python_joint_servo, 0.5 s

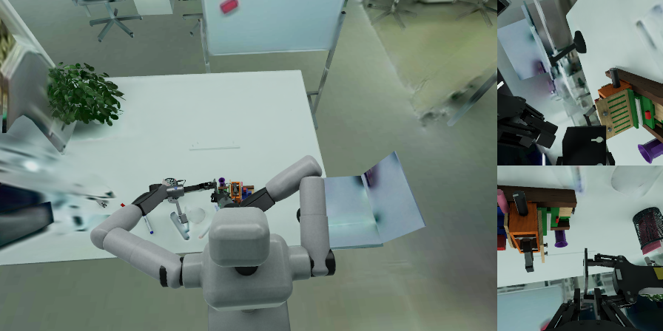R joints 105 5 -116 -118 -37 32 67, 379 109 206, 71 27 -65, -20 96 18, 18. L joints -73 59 110 -77 62 -30 53, 432 136 175, 20 -96 -18, 28 23 -93, 60. Camera -170 4 1345, 51 -3 -86, -6 -100 0
right.servo_j([1.827, 0.086, -2.029, -2.060, -0.644, 0.558, 1.164])
right.gripper.move(0.018)
left.servo_j([-1.268, 1.035, 1.916, -1.348, 1.075, -0.519, 0.922])
left.gripper.move(0.060)

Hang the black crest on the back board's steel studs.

right.servo_j([1.803, 0.077, -2.048, -2.010, -0.650, 0.546, 1.133])
right.gripper.move(0.017)
left.gripper.move(0.018)
